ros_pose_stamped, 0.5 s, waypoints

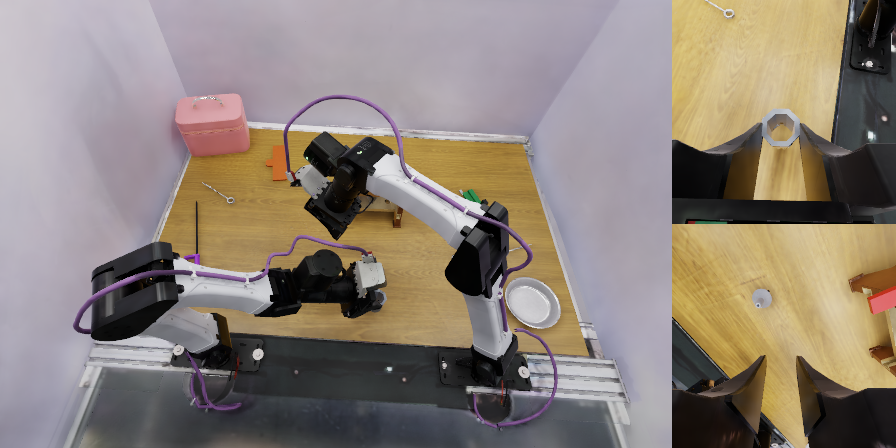R 260 47 155, 9 30 -95, 90 -44 -5, 32. L 123 -49 98, 19 -91 -37, -98 -21 1, 37. Camera -171 36 843, 54 2 -84, 6 -100 2
right_pose: {position: {x: 0.2605, y: 0.0470, z: 0.1554}, orientation: {x: -0.841, y: -0.518, z: -0.118, w: 0.105}}
right_gripper: {position: 0.0321}
left_pose: {position: {x: 0.1229, y: -0.0495, z: 0.0978}, orientation: {x: 0.646, y: -0.519, z: 0.433, w: 0.354}}
left_gripper: {position: 0.0365}

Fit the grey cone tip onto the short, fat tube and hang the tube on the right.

right_pose: {position: {x: 0.2380, y: 0.0704, z: 0.1164}, orientation: {x: -0.846, y: -0.523, z: -0.080, w: 0.060}}
right_gripper: {position: 0.0314}
left_pose: {position: {x: 0.1245, y: -0.0528, z: 0.1081}, orientation: {x: 0.640, y: -0.513, z: 0.445, w: 0.360}}
left_gripper: {position: 0.0000}
